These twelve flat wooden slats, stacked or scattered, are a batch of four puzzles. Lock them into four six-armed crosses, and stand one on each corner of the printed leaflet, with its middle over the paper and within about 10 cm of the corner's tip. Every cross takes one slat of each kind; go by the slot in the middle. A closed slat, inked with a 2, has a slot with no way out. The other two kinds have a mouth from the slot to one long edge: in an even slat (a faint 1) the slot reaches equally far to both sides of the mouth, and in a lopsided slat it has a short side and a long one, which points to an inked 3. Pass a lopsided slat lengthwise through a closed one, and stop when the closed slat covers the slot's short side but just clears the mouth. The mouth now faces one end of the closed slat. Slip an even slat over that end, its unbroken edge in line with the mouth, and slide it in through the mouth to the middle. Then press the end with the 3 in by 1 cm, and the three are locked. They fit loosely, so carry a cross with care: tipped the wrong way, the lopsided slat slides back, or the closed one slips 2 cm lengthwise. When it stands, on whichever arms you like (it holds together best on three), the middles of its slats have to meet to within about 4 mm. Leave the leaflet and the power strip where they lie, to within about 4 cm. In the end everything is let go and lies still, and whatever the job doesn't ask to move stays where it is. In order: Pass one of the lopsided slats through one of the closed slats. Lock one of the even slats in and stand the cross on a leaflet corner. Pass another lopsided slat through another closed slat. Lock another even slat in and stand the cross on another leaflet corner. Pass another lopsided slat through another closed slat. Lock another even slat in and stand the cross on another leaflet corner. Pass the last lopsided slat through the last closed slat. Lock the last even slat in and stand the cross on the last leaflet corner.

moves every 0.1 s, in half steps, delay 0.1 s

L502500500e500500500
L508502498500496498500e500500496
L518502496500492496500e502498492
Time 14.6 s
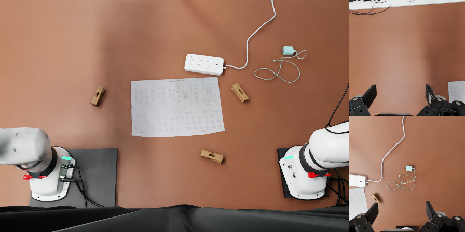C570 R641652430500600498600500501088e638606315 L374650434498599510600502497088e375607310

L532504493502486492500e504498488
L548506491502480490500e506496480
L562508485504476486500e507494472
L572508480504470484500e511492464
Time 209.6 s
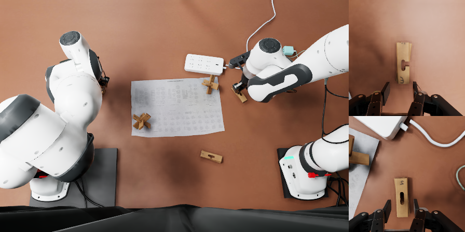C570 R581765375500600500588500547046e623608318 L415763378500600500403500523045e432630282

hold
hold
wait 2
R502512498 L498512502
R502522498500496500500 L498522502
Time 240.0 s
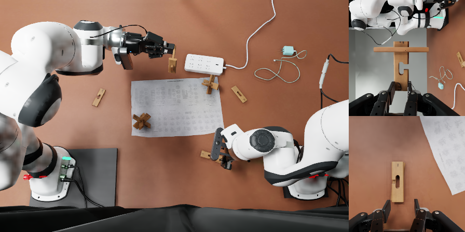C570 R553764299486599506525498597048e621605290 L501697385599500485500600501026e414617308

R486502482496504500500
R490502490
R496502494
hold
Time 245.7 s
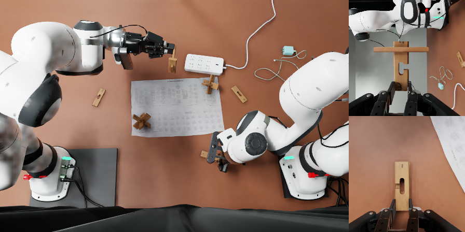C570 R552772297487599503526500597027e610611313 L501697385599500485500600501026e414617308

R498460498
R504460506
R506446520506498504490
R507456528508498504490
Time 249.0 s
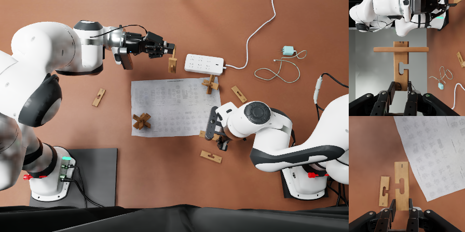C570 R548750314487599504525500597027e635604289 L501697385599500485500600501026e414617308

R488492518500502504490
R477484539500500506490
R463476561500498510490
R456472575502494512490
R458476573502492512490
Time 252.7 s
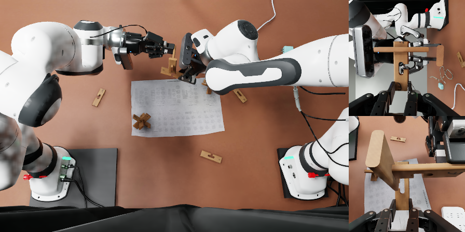C570 R507718369451587506512500599027e621606305 L501697385599500485500600501026e414617308

hold
R496496500
R496494502
R494490502
R494490500
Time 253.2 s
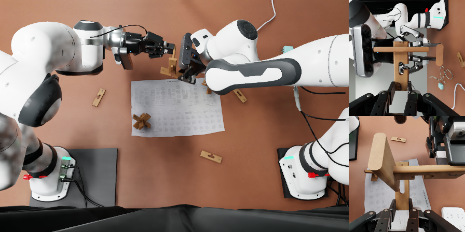C570 R507718369451587505511500599027e621606305 L501697385599500485500600501026e414617308

R492488498
R492488498
R492488498
R492488498
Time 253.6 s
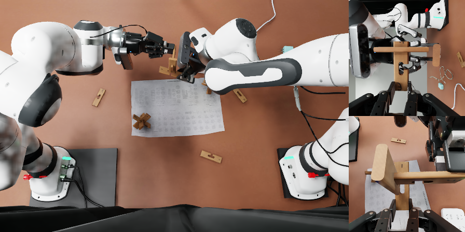C570 R506716369451587506511500599027e621606305 L501697385599500485500600501026e414617308

R492488498
R492488498
R492488496
R492488496
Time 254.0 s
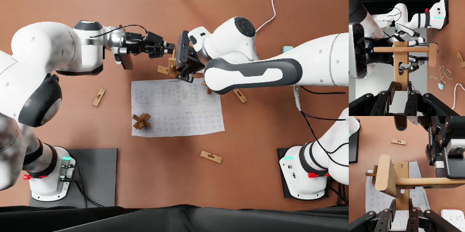C570 R504715369451587506511500599027e621606305 L501697385599500485500600501026e414617308

R496490496
R498492498
R502492498
R504490498
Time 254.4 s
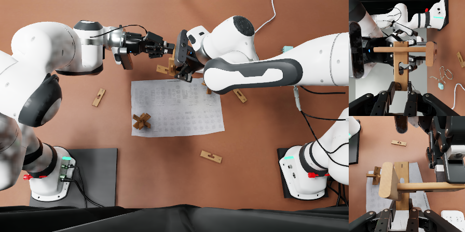C570 R503714368451587506511500599027e621606305 L501697385599500485500600501026e414617308

R506490498
R506488496
R506490496
R506490496
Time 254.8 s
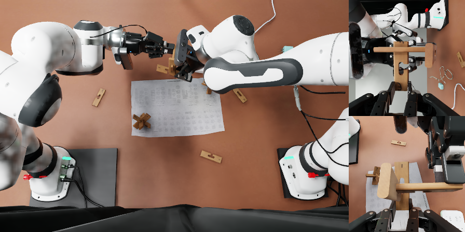C570 R503714369451587506511500599027e621606305 L501697385599500485500600501026e414617308

R506490494
R506490494
R506492494
R506494496
R506498496
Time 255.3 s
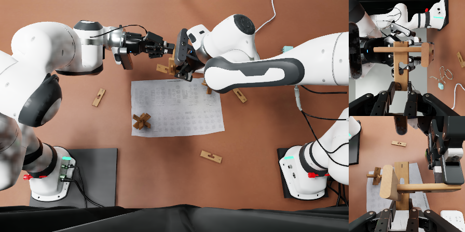C570 R503713369451587505511500599027e621606305 L501697385599500485500600501026e414617308

R506500498
R506502498
R504502498
hold
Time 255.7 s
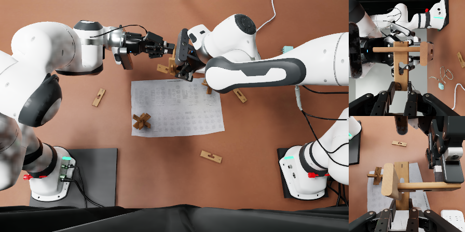C570 R504712368451587505511500599027e622606304 L501696385599500485500600501026e414617308

hold
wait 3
R500502498
R502502494
R502502492498500500490
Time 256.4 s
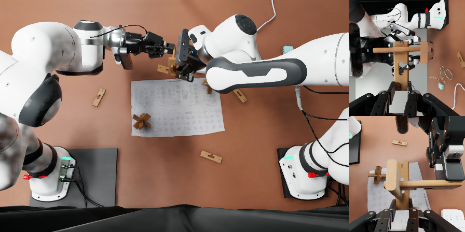C570 R504713368451587505511501599027e622606304 L501697385599500485500600501026e414617308

R502500490
R500498490496500500490
R500498490
R500498490494498500490
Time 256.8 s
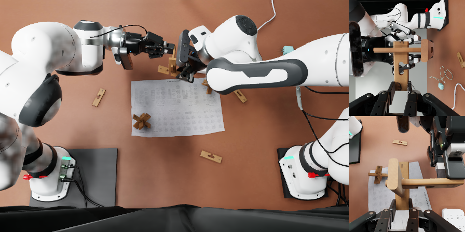C570 R505713367451587505511501599027e623606304 L501697385599500485500600501026e414617308

R502496490492498500490
R504496492492498500490
R504496496494498502490
R506496498494498500490
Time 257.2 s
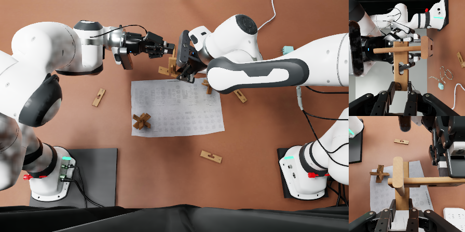C570 R505713366452588503511502599027e623605304 L501697385599500485500600501026e414617308

R510498498
R512498498496498496490
R514498500496500492490
R512498500498500488490
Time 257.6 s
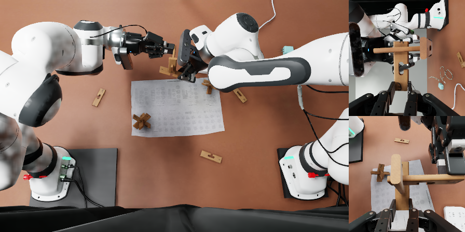C570 R507712366453588502511503599027e624605304 L501697385599500485500600501026e414617308

R510496502498500486490
R508496502498500484490
R506494502498500484490
R506494502500502484490
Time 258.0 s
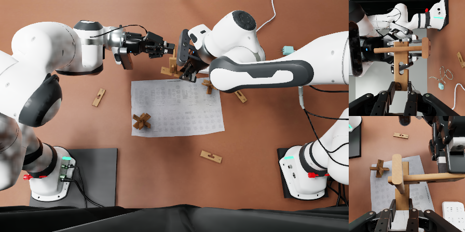C570 R508712366459591503511502599027e624605304 L501697385599500485500600501026e414617308

R504494502500502482490
R502494502500502484490
R502494504498502484490
R498496504498502488490
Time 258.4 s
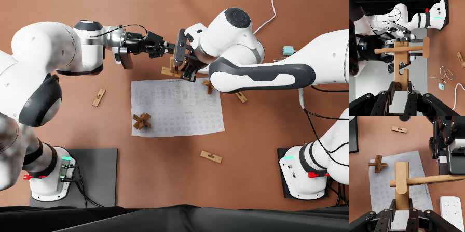C570 R509711366465594504512500599027e624605304 L501696385599500485500600501026e414617308

R496496506500500490490
R492496506500500492490
R488496504500500492490
R488496504498500494490
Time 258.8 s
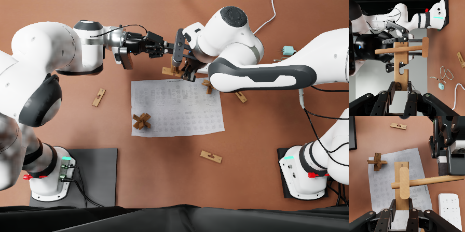C570 R510710366469595505512499599027e624605303 L501696385599500485500600501026e414617308

R488498504
R488498504
R488498504
R488500504
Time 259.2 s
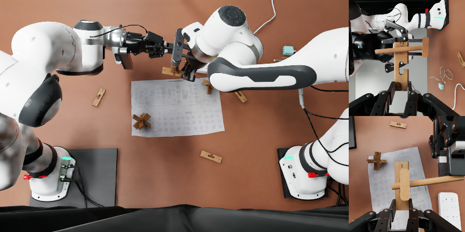C570 R510709366470595505512499599027e624605304 L501696385599500485500600501026e414617308

R488500504
R488500504
R488500504
R490500504
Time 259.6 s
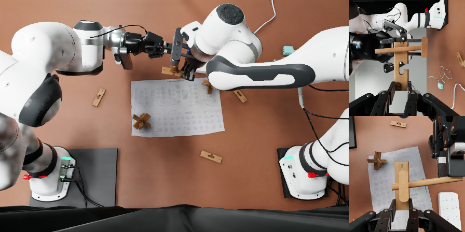C570 R509709366471596504512499599027e623605304 L501697386599501485499600501026e414617308

R492500502 L504496498
R494500500 L504496498
R496500500 L506496496
L506496496
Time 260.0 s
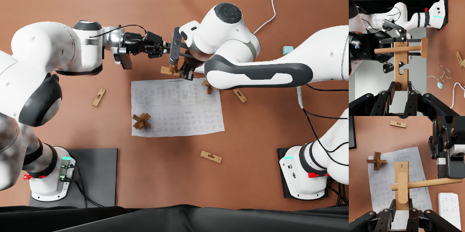C570 R508709366472596504512499599027e622606304 L500697386599501486499600500026e414617308

L506496496
L506496496
R504498498496496500490 L506496496
R508498496490490500490 L506496496
R510492498488490496490 L504496498
R510488502486492494490 L502496500
R506484506490494494490
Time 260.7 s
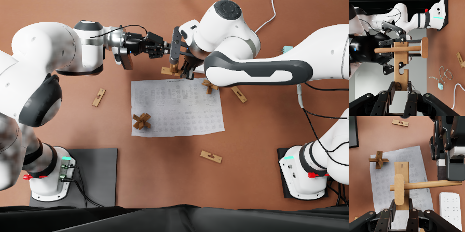C570 R509709366473596501510502599027e622606305 L501697385599501485500600501026e414617308

R502484508492494494490 L496498502
R502484506498494496490 L496500502
R502484508504494496490 L496500502
R504484510510494498490 L496500502
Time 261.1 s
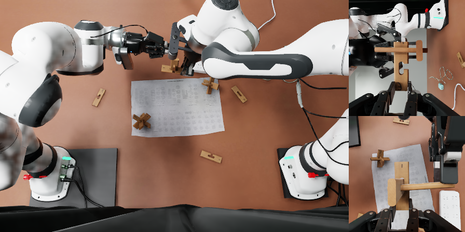C570 R509706367476597499510504599027e621606305 L501697385599500485500600501026e414617308

R506482512512494498490
R506486510512496498490
R506490508512496498490
R506494508514496498490
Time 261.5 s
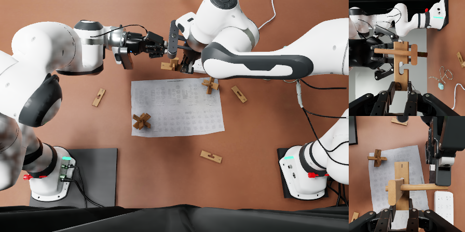C570 R509704369477597502507499600027e621606305 L501697385599500485500600501026e414617308

R508496508514498498490
R508496508514498498490
R508496506514498500490
R508498506514498500490
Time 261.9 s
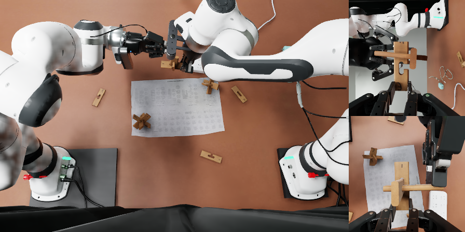C570 R509704371479597508506493600027e621606305 L501696386599500485500600501026e414617308

R508498506514498500490
R508500506516496500490
R508500506516496500490
R510502504514498502490 L500500496
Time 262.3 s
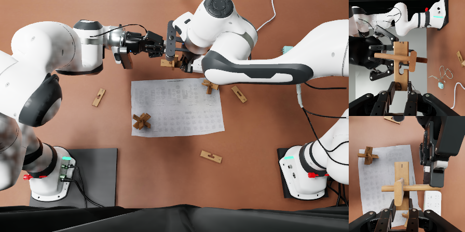C570 R509703373480597513505487599027e621606305 L501696386599501485500600501026e414617308

R510502502512498502490 L502500494
R510500500510498502490 L504500494
R512500500506498502490 L504498494
R512498500 L504498496
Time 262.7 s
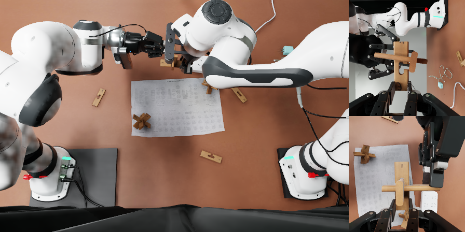C570 R508704373481597517504483598027e621606305 L500697386599501485500600501026e414617308

R512498498 L504498496
R512498498 L504498496
R510498500 L504498496
R510498502
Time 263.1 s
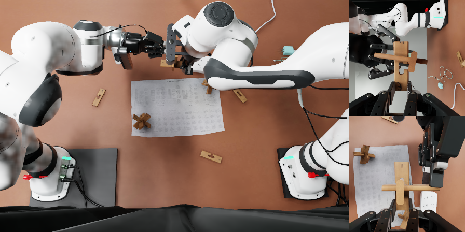C570 R509703373480596519503482598027e622606304 L501697385599500485500600501026e414617308

R508500504
R506500502 L498500504
L496500506
L496500506
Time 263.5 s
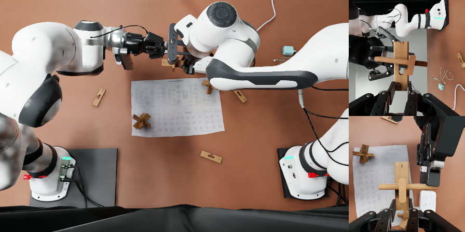C570 R510703373479596519503481598027e623605304 L501697385599500484500600501026e414617308

L496500506
L496500506
R500500500500504498490 L496500506
R498498502500508496490 L496500506
R498496500500508496490 L496500506
R496494500500506496490 L496500504
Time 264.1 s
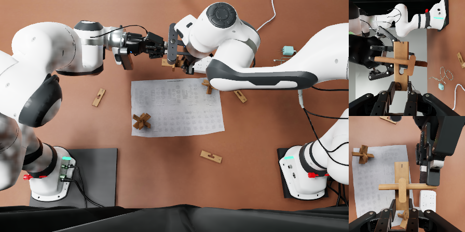C570 R510703373479596520505481598027e623605304 L501697385599500484500600501026e414617308

R496494498 L498500504
R496494498 L498500504
R498496500
R498496500
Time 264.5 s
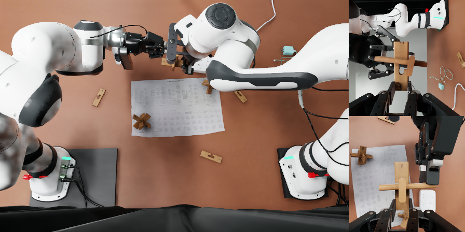C570 R509703373480596521507480598027e623605304 L501697385599500485500600501026e414617308

R498496502
R498496502
R496500504
R496502504
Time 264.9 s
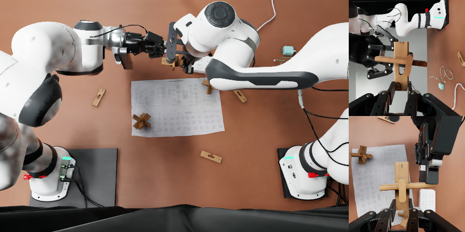C570 R510702373481596520507481598027e623605304 L501696385599500485500600501026e414617308

R496502504498498498490
R496502506
R496502506496498498490
R496502506494498500490
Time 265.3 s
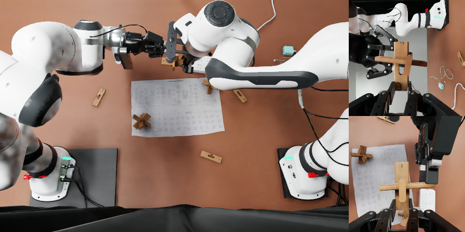C570 R510701373481596520507481598027e623605304 L501696385599500485500600501026e414617308

R496500502492498500490
R498500500490498500490
R498500500488498500490
R498500502488498502490
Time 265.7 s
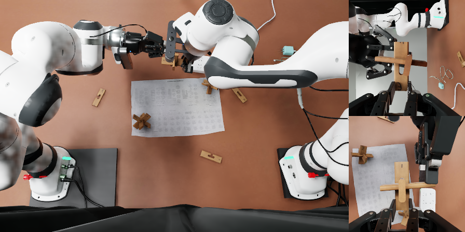C570 R510701373482596519508482598027e622606304 L501696386599500485500600501026e414617308

R498502502490496502490
R496502502492496502490
R496502502492496502490
R496504502494498502490
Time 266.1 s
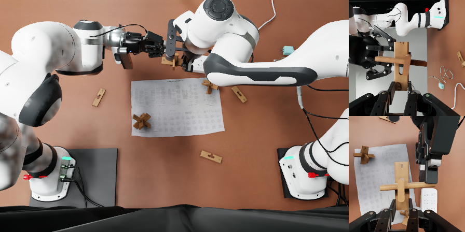C570 R510701373482597517508484598027e622606304 L501696386599500485500600501026e414617308

R496504502
R496504502
R496502502
hold
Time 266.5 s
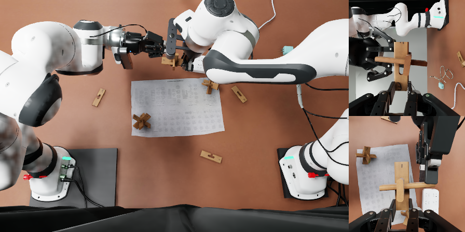C570 R510701373481597514507487599027e622606305 L501696386599500485500600501026e414617308

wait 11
R502494496496498500490
R502488490492498500490
R502484490488498500490
R502480490486496500490
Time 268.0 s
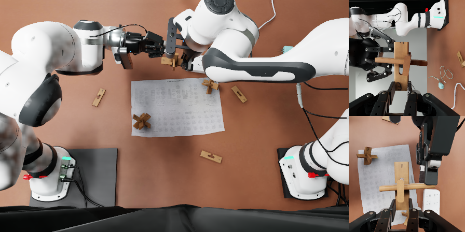C570 R509701373481597512507489599027e622606305 L501696386599500485500600501026e414617308

R504480494486496500490
R508482496488494500490
R508484498490494494490
R506486498492496490490
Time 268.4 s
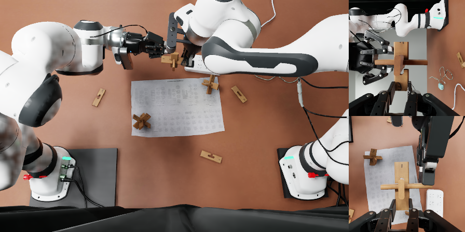C570 R510698373480598506506495600027e621606305 L501697385599500484500600501026e414617308

R502486498492496494490 L498500504
R498488500492496498490 L496502504
R498490500494496500490 L496502504
R498490502 L496502504
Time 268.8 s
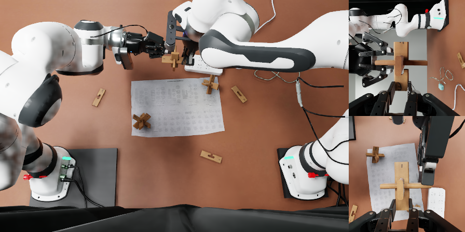C570 R510697373483598503505498600027e620606306 L501696385599500484500600501026e414617308

R500490502 L496502504
R500492500 L496502504
R502492504
R502492506
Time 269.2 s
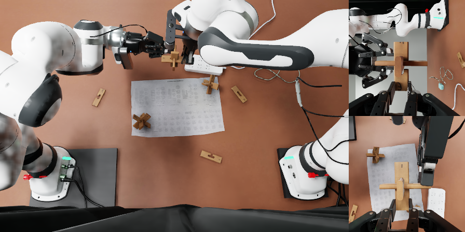C570 R509697374482598502504499600027e619607307 L501696385599500484500600501026e414617308

R502494508
R502496510
R504496512
R504498512
